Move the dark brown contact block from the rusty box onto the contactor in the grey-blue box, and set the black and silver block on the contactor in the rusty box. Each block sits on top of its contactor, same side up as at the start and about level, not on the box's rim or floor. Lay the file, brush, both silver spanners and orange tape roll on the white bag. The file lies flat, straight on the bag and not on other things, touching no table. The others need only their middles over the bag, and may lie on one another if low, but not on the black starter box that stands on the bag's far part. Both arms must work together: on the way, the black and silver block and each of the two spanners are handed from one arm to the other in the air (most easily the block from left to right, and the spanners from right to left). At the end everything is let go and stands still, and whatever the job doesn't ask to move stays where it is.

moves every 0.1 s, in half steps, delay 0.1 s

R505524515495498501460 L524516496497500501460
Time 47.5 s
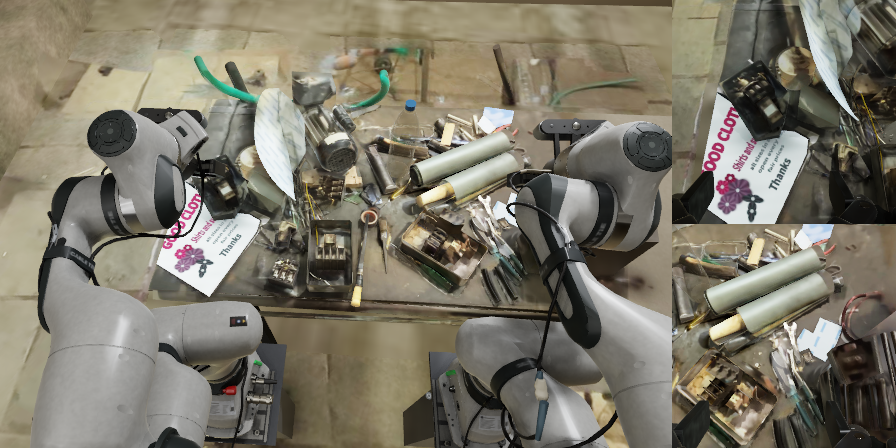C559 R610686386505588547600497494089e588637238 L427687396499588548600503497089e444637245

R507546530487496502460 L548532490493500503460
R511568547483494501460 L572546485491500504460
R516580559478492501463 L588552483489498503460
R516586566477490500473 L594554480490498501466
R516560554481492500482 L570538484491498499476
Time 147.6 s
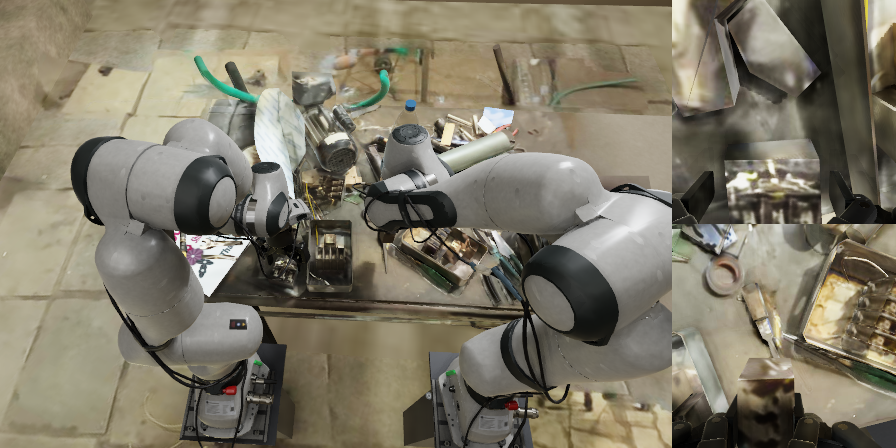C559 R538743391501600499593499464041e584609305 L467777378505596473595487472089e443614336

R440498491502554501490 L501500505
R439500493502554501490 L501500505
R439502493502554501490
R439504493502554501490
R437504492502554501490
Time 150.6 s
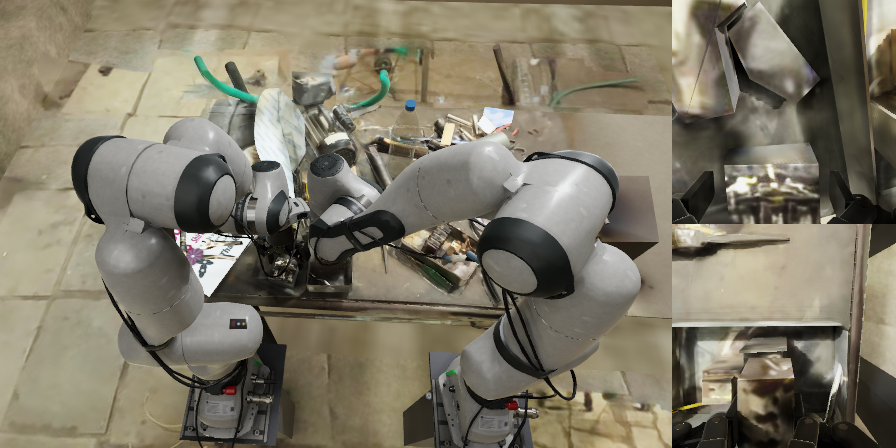C559 R499753381502600497497497400040e572614322 L468777378505596472595487473089e443615337

R494502513505498503490
R494504513505498503490
R497504512
R498504511
R499504509
R499502509
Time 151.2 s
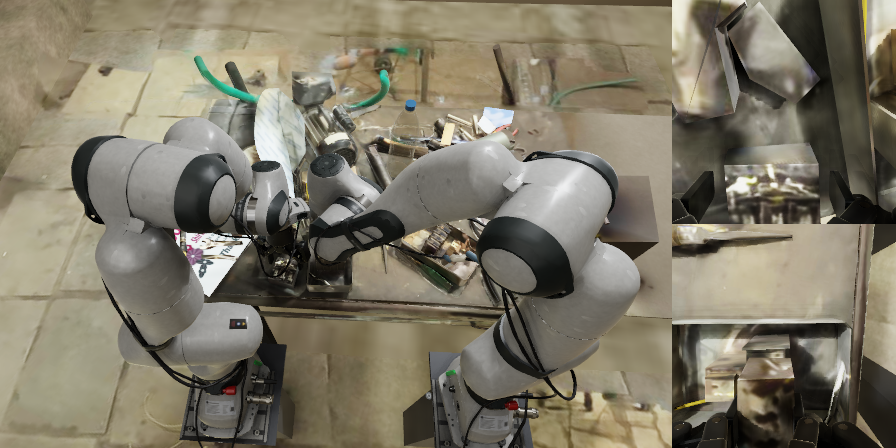C559 R499753382501600498497498400040e572614322 L468777378505596472595487472089e443615337

R499502509
R499502509
R499502509
R499502509
R500502507
R500504504
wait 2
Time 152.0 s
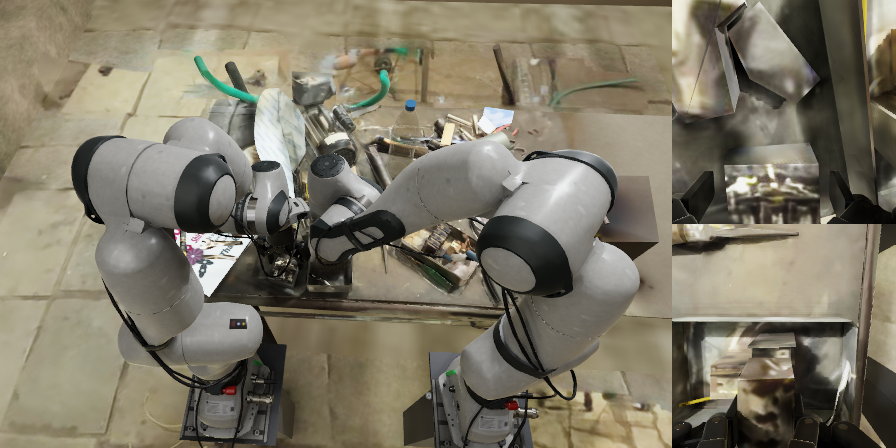C559 R499754383500600499498499400040e571614322 L468777378505596472595487472089e443615337

hold
hold
hold
R503498499500502500540 L498500499501502498460
R503498499500502500540 L498500499501502498460
R503498499500500500540 L498500499501502498460
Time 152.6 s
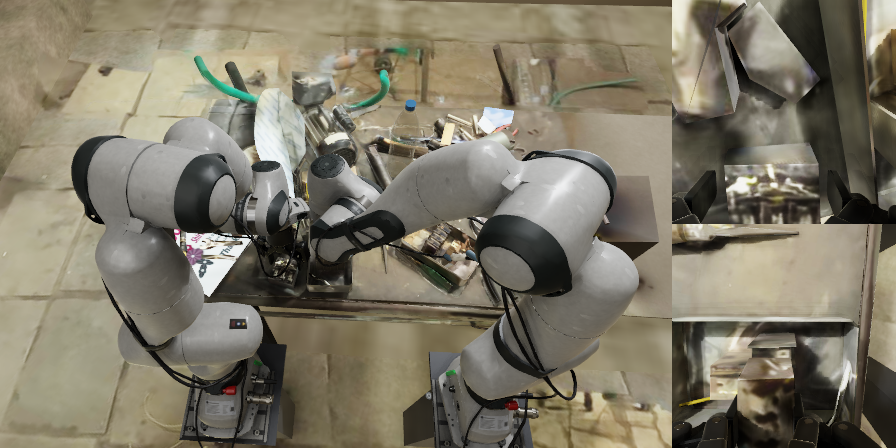C559 R498754383500600500498500400044e571614323 L468777378505596472595487472082e443615337

R503500499500500500540 L498500499500500500460
R503500499500500500532 L498500499500500500460
R504500498500500500524 L498500499500500500460
R504500498500500500515 L498500499500500500460
R504500498501500498506
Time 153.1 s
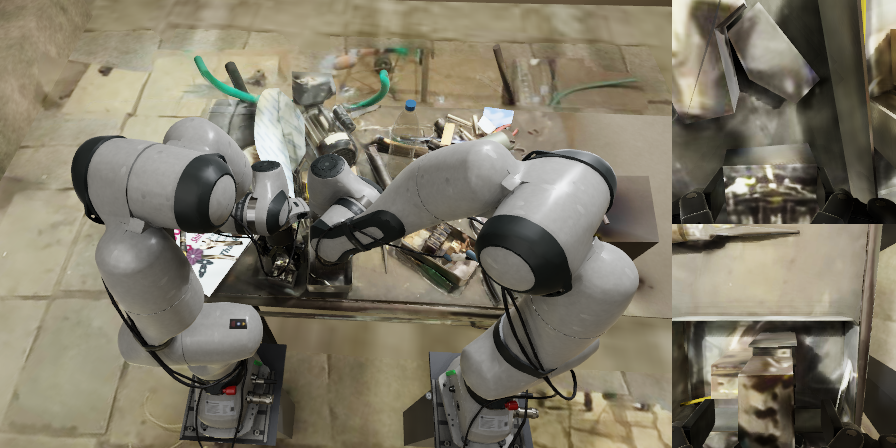C559 R498754383500600500497500400086e571614323 L468777378505596472595487472070e443615337

R504500498
R504500498
R503500495
R503500495
R503500495
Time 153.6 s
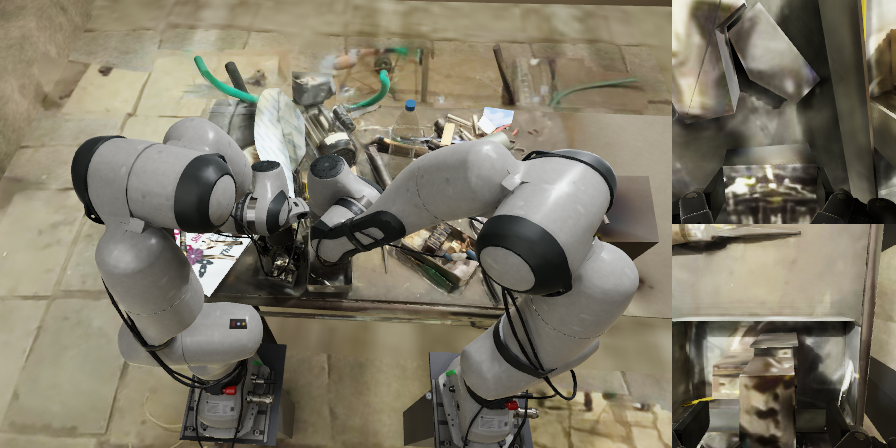C559 R498754383501600500497500400090e571614323 L468777378505596472595487472070e443614336

R503500495
R503500495
R503494495 L500470500
R503488495 L500440500
R503488495 L501440503
R503478495 L503422514503490499490
R503470495 L506412520504482498490
R503468495 L507424519504482498490
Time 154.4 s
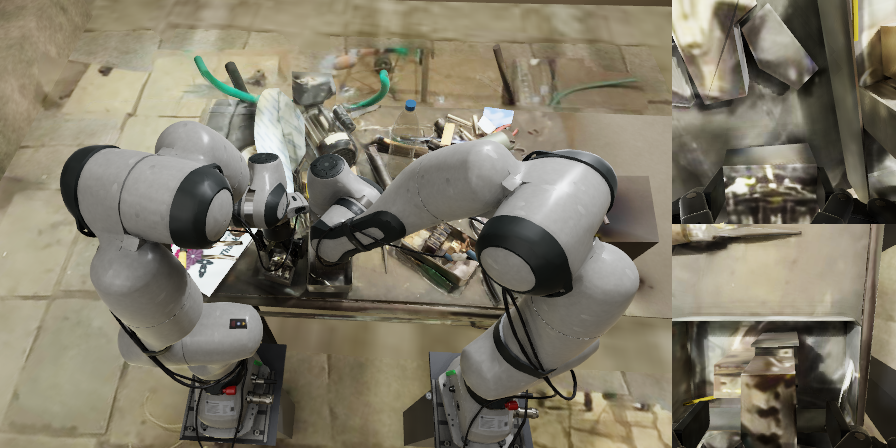C559 R498753384500600501497501400090e572614322 L466770379504596471596488473070e444612329

R505458491 L508426526503470499490
R505450489 L509428531502458501490
R507440488 L508428540502446501490
R507434488494498499500 L509424547502442501490
R514434492493498503500 L509424550502440501490
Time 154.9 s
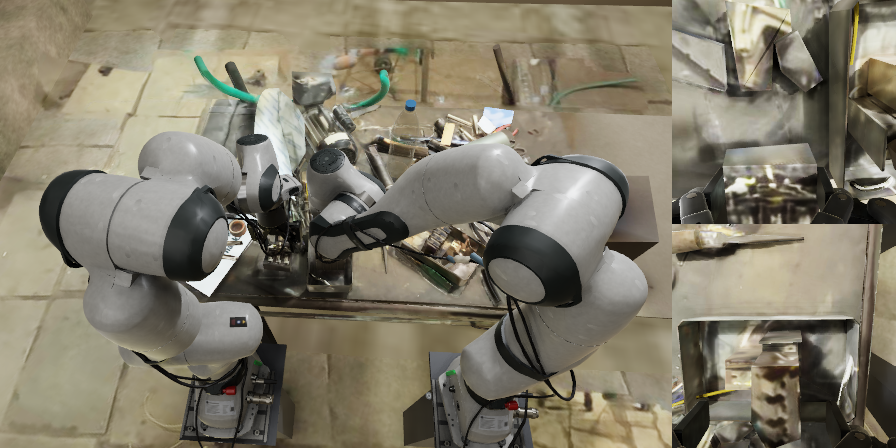C559 R499747385501600503496503400090e573613318 L465757384508596474599490492070e444610317

R519438495494498506500 L511424551500440500490
R529446499494498510500 L519430549500440500490
R538454502494498513500 L525434548500440500490
R549462504495496516500 L535440547499438502490
R553466504496496518500 L540444546497438501490
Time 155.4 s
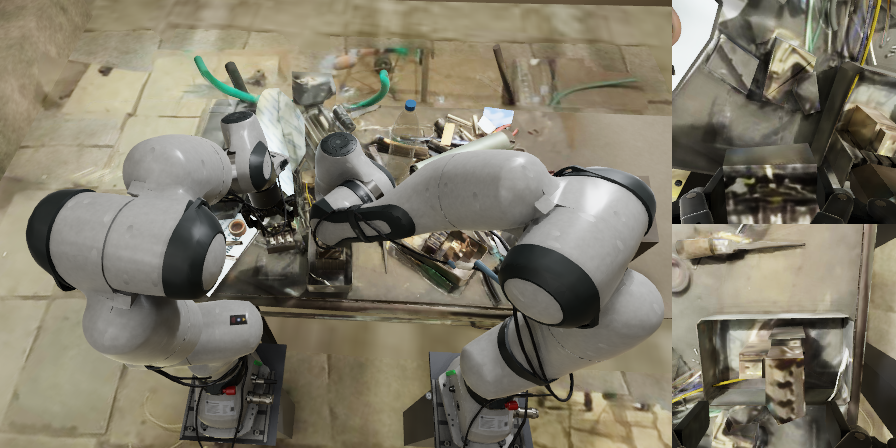C559 R501738387495600502495501400090e577611311 L465745392514597478596492526070e444609311

R553468504497498520500 L548452544498438499490
R552468506499498521500 L557456542498440499490
R550470507501498522500 L565464540498440499490
R547470508501498522500 L571468536497440501490
R546470509503498523500 L581474536498440499490
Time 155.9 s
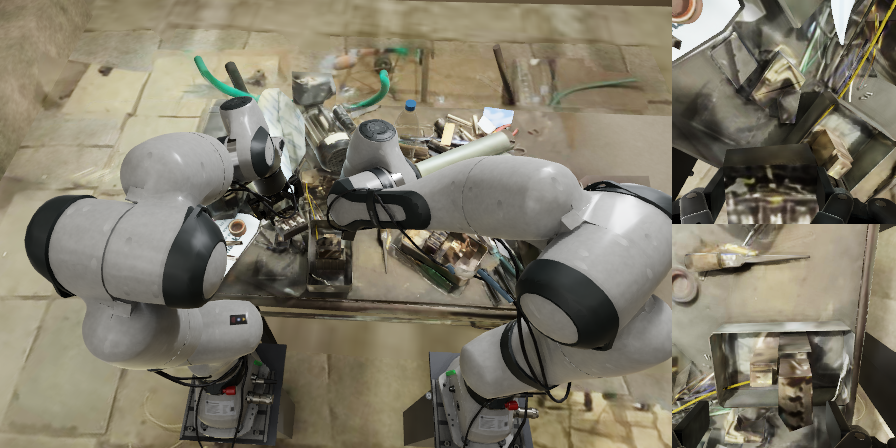C559 R509733389485599500495499400090e581609304 L471738398518597483582495557070e445609309

R545470511503498523500 L588480537498440499490
R545470511503498523500 L592484537498438499490
R545470511503498523500 L598490539498438499490
R543470510503498523500 L602492541499438497490
R541470509503498523500 L603496542499438497490
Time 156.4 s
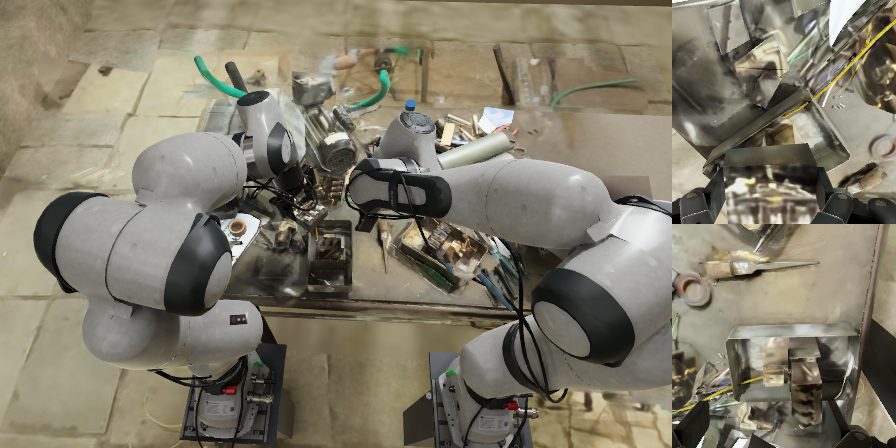C559 R517729393473596500495499400090e585609299 L483734401520597488557498582070e447609308

R537470508501498522500 L606498541499438495490
R534470509501498522500 L608498542499438495490
R530472509500498523500 L606498541499442495490
R525472508500498523500 L603498539497444493490
R521472515497496524500 L590498536497454493490
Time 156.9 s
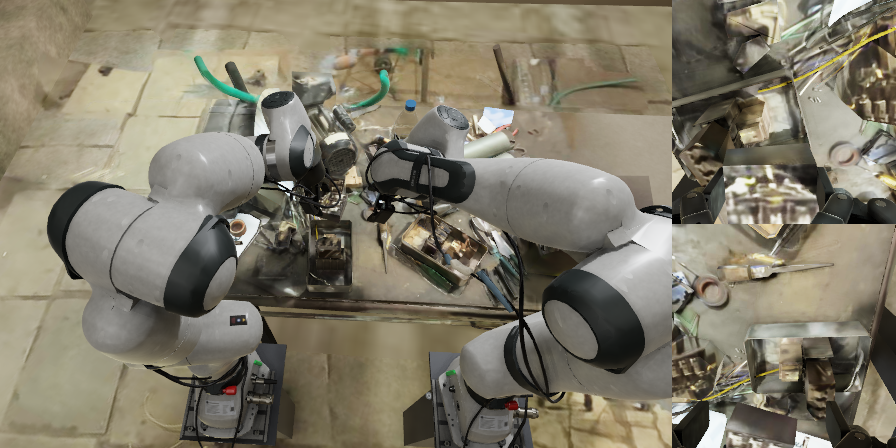C559 R524725398462593503493501400090e588609297 L497734405521598494526500596070e448609310

R515470521497496524500 L576500532499462495490
R506470529499496525500 L559502529500472493490
R496470537499496525500 L547502526501478494490
R485478540499496525500 L537502525500484496490
R478488540499496525500 L531500521502488497490
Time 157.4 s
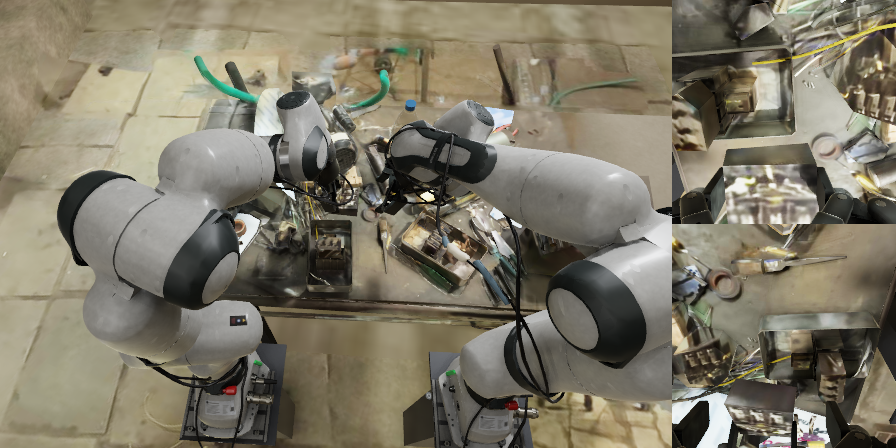C559 R528721403452588504492501400090e590609298 L505733408523597497509501600070e449610313

R461514537497496520500 L530500520502492497490
R451532531498496515500 L528500519502494497490
R444540527497496510500 L526502518502494497490
R447538526498496508500 L526502518502494497490
R452534525501496505500 L526502518502496497490
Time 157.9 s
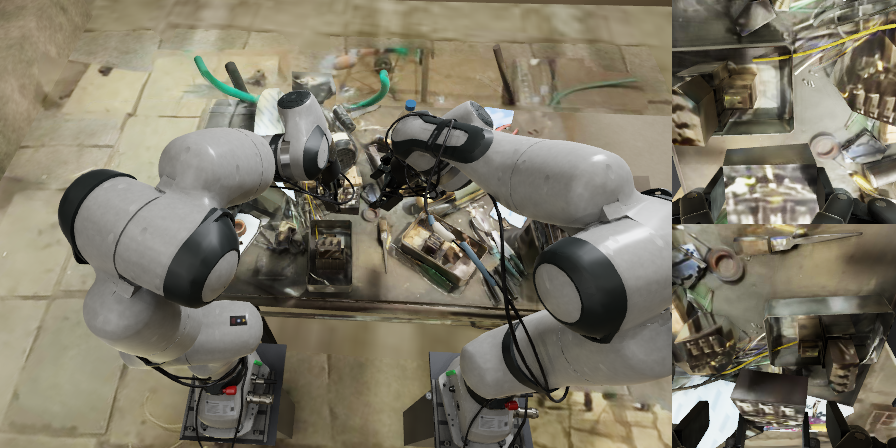C559 R524724407445584503493499400090e588609305 L505733408523597497507502600070e449610314

R459528522501498505500 L526502518502496497490
R465522519 L526502518502496497490
R469518516 L525502517502496497490
R472514516504500505500 L525500517504496498490
R475510515504500505500 L525500517504496498490
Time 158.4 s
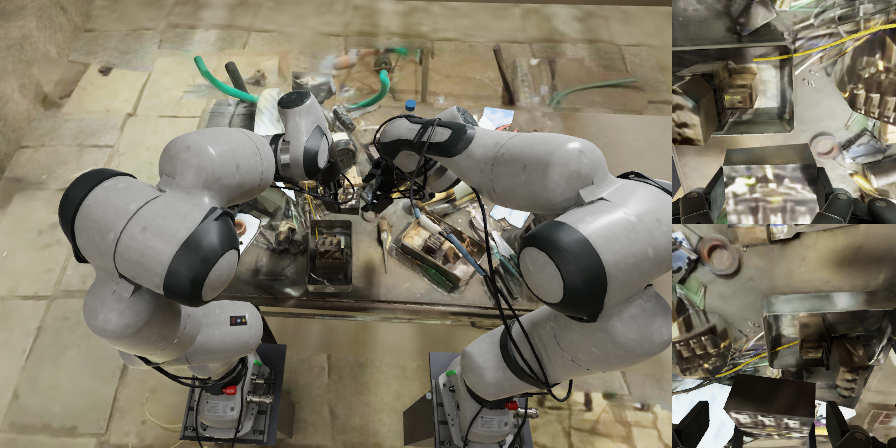C559 R519730408445584502494498400090e585610311 L505733408523597497507502600070e449610314

R477512514 L525500517504496498490
R477512514 L525500517504496498490
R477512514 L525500517504496498490
R480508514 L521502515
R483504513 L517502510
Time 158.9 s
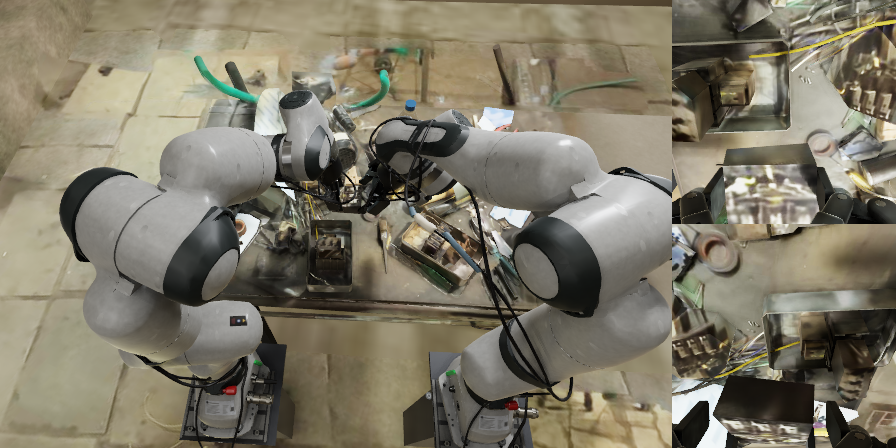C559 R517732408445583502493498400090e584610313 L507733409524597498506500600070e449610315

R484500514 L508502507
R486500512 L504502505
R486500512
R486500512
R486500512
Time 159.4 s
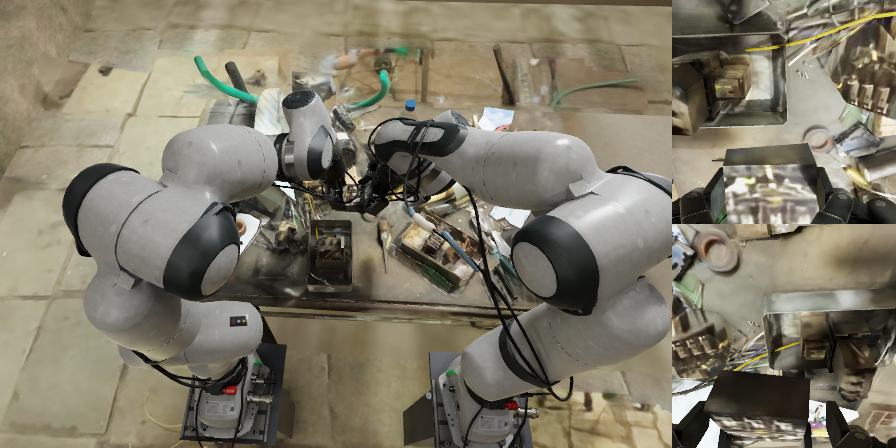C559 R517732408445583502494498400090e584610313 L509733410524597498505500600070e449610316

R486500512
R488500512
R493502508
R497502505
hold
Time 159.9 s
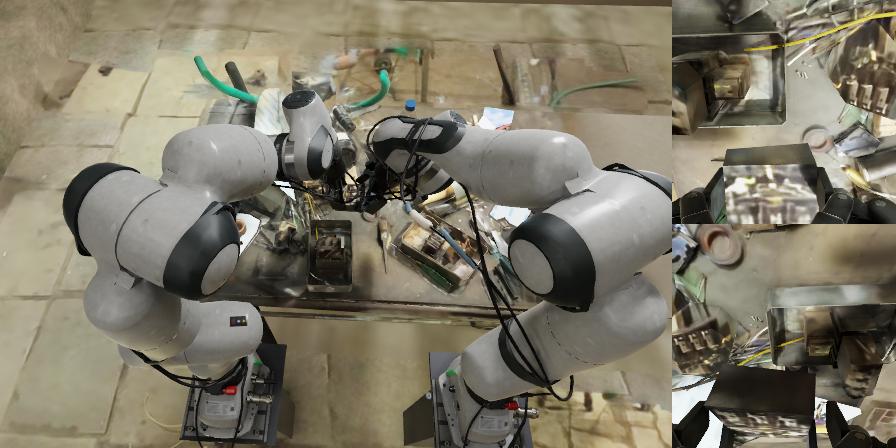C559 R515732409444582503494499400090e583610314 L509733410524597499505500600070e449610316

hold
hold
hold
R500498500500500500460
R500498500500500500460
R500498500500500500460
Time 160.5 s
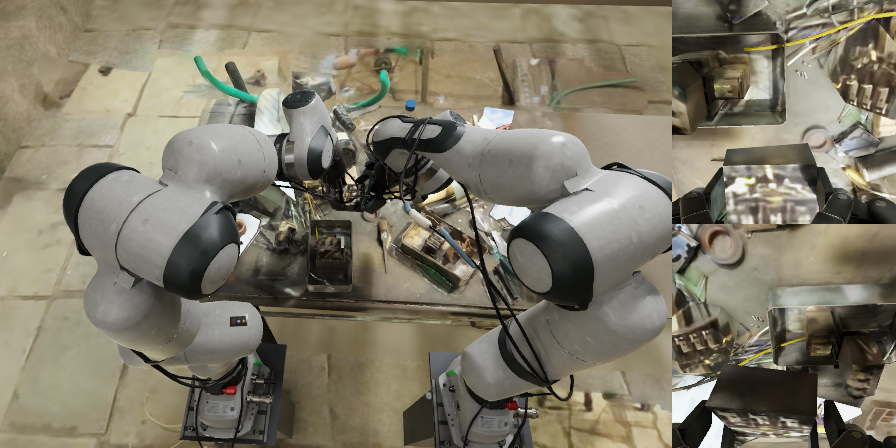C559 R515732410443582503494499400082e583610315 L509733410524597499505500600070e449610317

R499500497500498500460
R499500495499498502460
R499500495499498502460
R499500495499498502460
R499500495
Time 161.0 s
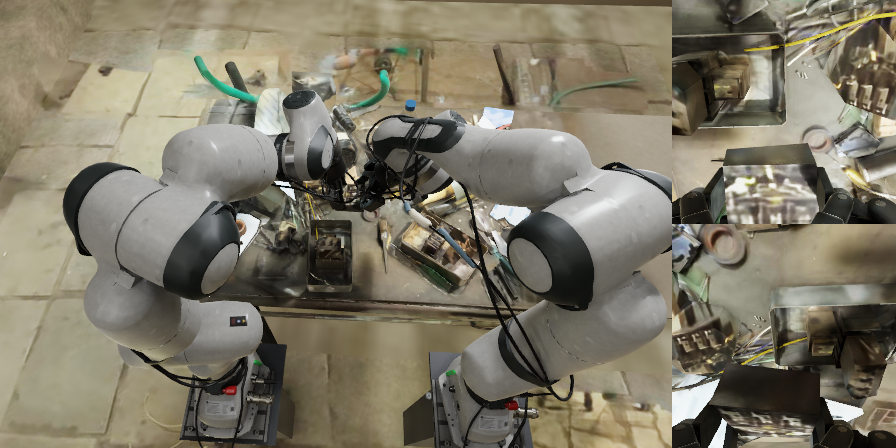C559 R515732410443582504494500400075e583610315 L509733410524597499505500600070e449610317

R499500495
R499500495
R500500496
R500500496
R500500496
R500500496
R500500496
R500500496
R500500496
R500500496
R500500496
R499500495
R499500495
R498500496
R498500496
R498500496
R498500496
R498500496
R498500496
R498500496
R498500496
R498500496
R498500496
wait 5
L499498502501500498520
L499498502501500498520
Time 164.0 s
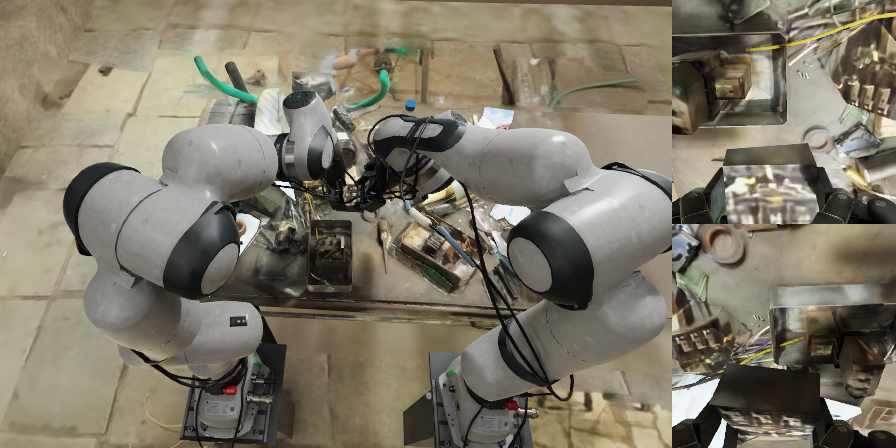C559 R515732410443582503494499400075e583610315 L509734410524597498505501600070e449610317

L499498502501500498520
R502500504 L499500502500500500513
R507498511502504497490
R509498512504504498490 L497502498
R509498512504504498490 L497502498
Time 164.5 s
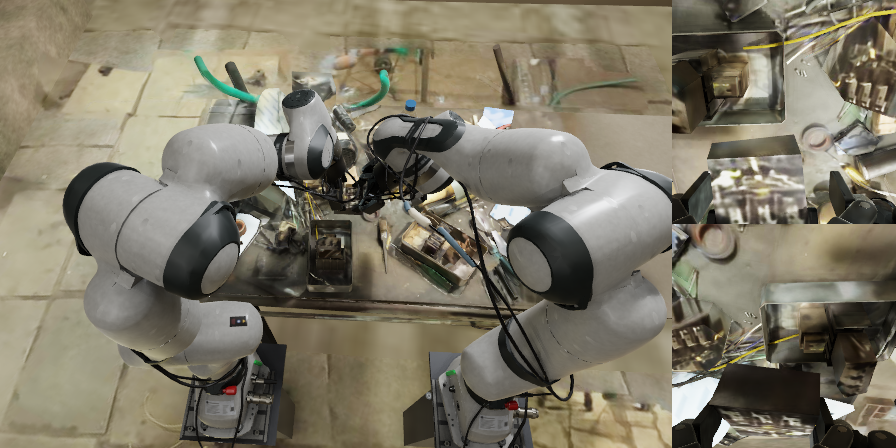C559 R514732408442582500496498400075e583610315 L509733410525597499505500600089e449610317

R509498512504504498490 L497502498
R509498512504504498490 L497502498
R509498512504504498490 L497502498
R509498512504504498490 L497502498
R509498512502504497490 L497502498
R508498510 L496504495
R506498506 L496504495
R506498506 L483478494
R504498505 L468452495
R504498505 L469454493
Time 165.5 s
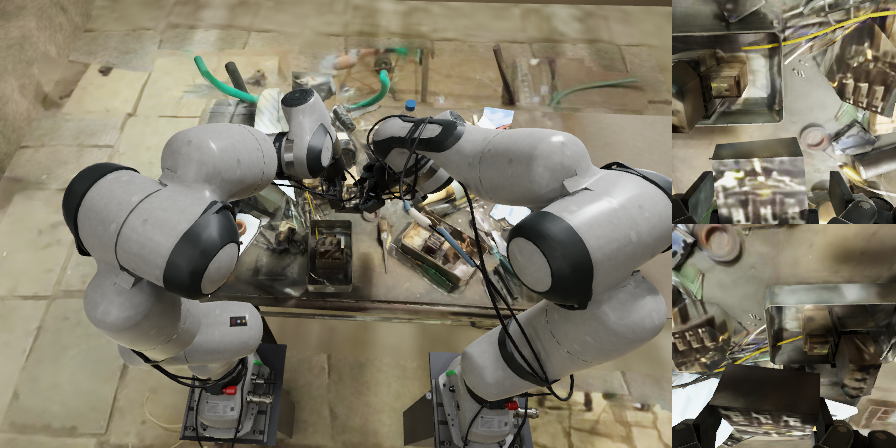C559 R515732409443582502495499400075e583610315 L508732411525597499505500600089e449610316

R531498503 L468436499499508502500
R560498501 L471426501500518504500
R557498499 L479442499498516503500
R573498488500502500490 L493470500499522506500
R578496475 L503502495498528508500
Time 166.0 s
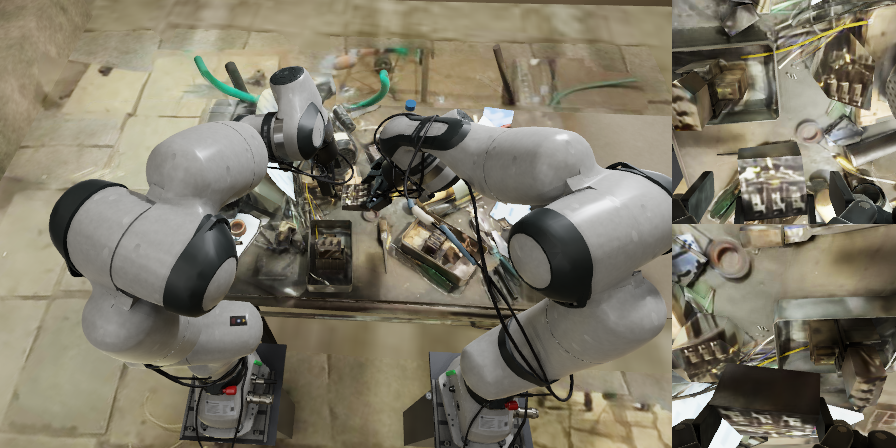C559 R521733412444583503493499400075e584610315 L505720413525597499511499599089e449609311

R591494466502496501490 L513522494498534511500
R572490467 L513526494497526510500
R572490462502496504490 L522530495495528509500
R574492459504496505490 L524534496496530507500
R585498456504496505490 L528538496498536508500
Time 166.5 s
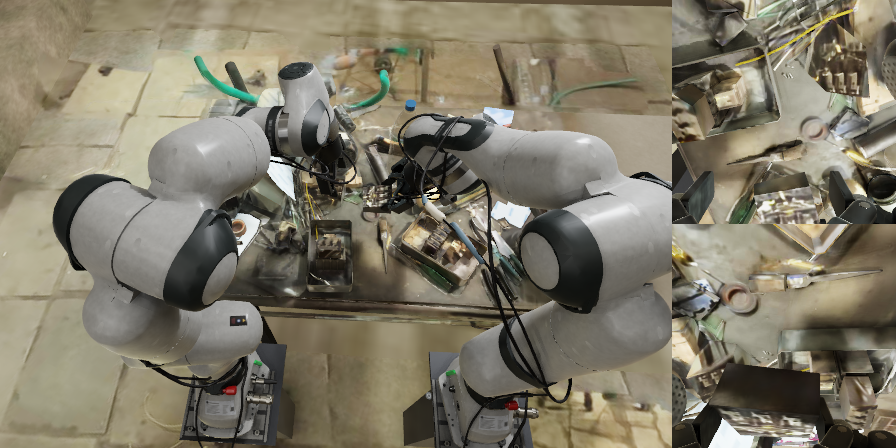C559 R535735410445583505492501400075e587610312 L506721413521598496526498597089e449610313

R566496461502496504490 L523532497498528508500
R569494460502496504490 L527534498498528508500
R572494459505494503490 L529536499499530509500
R581496456505494503490 L533540499500534507500
R563494461504496505490 L529534499499526506500
